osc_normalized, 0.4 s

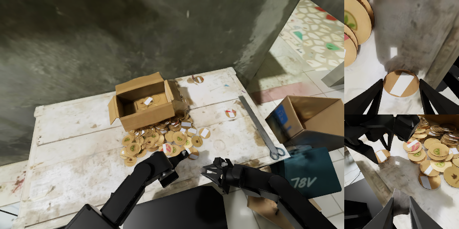R 317 -106 76, 29 75 -60, 90 -43 -10, 22. L 319 45 31, 1 -6 -100, -84 -54 3, 54. Base. Camera 218 23 688, 49 -1 -87, -1 -100 1

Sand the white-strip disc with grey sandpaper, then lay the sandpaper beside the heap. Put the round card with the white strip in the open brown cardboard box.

[0.014, 0.073, 0.015, 0.088, -0.079, 0.111, 0.69, 0.013, -0.056, 0.219, -0.397, -0.163, -0.155, 0.03, 0.002, -0.001, -0.001]
